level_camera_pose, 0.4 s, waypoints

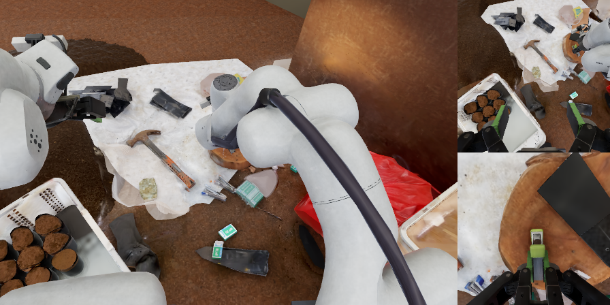R -7 1068 758, 1 99 12, 85 -7 53, 15. L -298 556 450, 1 87 49, 100 -5 7, 88. Camera 1144, 0 83 55, 100 0 0
R498767440501599512585493553015 L426639362501587549600495507088

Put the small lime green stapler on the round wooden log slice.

R498767440501599513585492552001
